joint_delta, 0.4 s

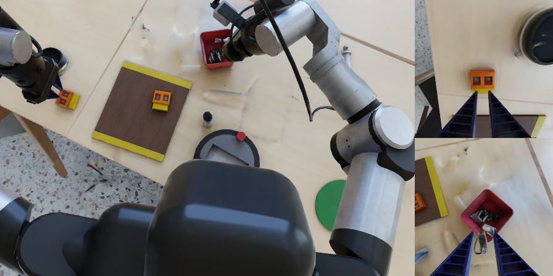R joints -80 -33 53 -65 -78 66 -106, 537 5 129, 27 46 -85, 87 -50 1, 34. L joints -76 87 -94 -77 111 60 7, 364 457 57, 0 0 -100, 99 -16 0, 19. Camera 92 -1 983, 21 3 -98, 14 -99 0

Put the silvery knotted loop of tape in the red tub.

R520527471547487426447498 L500500500500500500500499
